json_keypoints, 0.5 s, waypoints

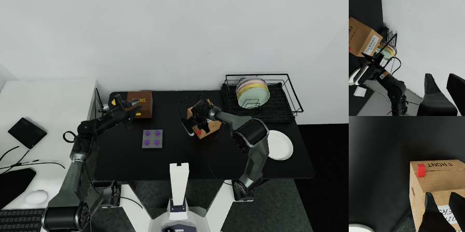R 313 -136 166, 16 -9 -98, 89 44 10, 23. L 284 146 424, 67 -69 -27, 50 15 85, 23. Camera -167 10 1078, 51 -2 -86, -5 -100 -1
{"right": {"points": [294.9, -125.3, 284.3, 294.2, -145.6, 164.1, 332.8, -126.4, 168.4]}, "left": {"points": [203.3, 228.6, 456.7, 294.5, 148.9, 442.5, 273.0, 142.5, 405.7]}}

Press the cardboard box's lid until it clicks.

{"right": {"points": [337.2, -169.1, 282.7, 326.3, -175.2, 162.6, 350.2, -162.4, 162.8]}, "left": {"points": [203.5, 228.5, 456.7, 295.0, 148.9, 443.1, 272.9, 142.3, 405.3]}}
